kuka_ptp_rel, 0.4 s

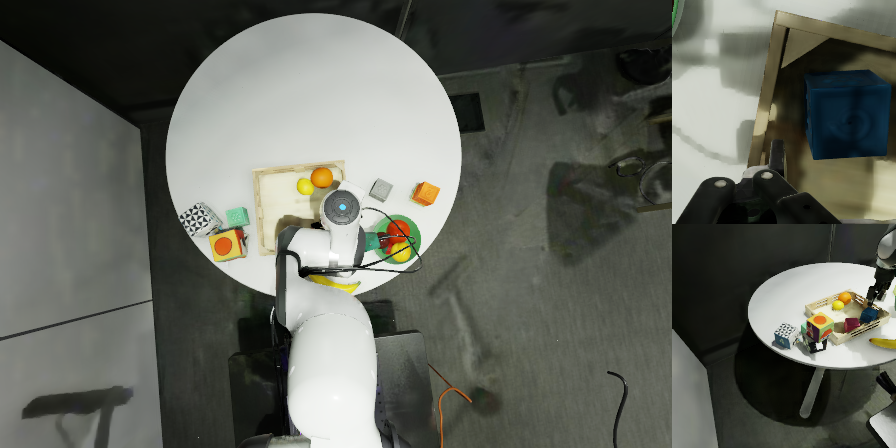R joints -10 27 1 -125 2 152 -22, 553 -84 103, 0 3 -100, -20 98 3, 70. Camera 465 -69 1020, 10 -2 -100, -11 -99 1

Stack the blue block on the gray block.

PTP_REL {A1 0.36, A2 1.99, A3 0.36, A4 0.39, A5 -0.29, A6 1.42, A7 -0.73}
GRIP(70.2)
